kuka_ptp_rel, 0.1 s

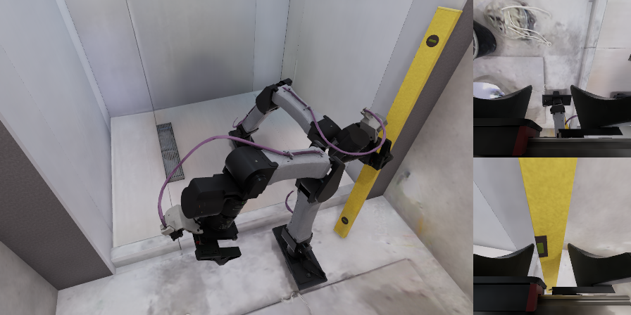R joints 107 122 113 -12 -79 -29, -308 164 357, -99 -12 -7, -13 98 14, 77. L joints 12 87 110 -87 5 10, 278 328 367, 45 0 -89, 1 -100 1, 87. Camera 329 666 1004, -21 -67 -71, -95 30 0

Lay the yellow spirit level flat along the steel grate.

R: PTP_REL {A1 0.02, A2 0.13, A3 0.37, A4 -0.48, A5 -0.01, A6 -0.31}
R: GRIP(76.5)
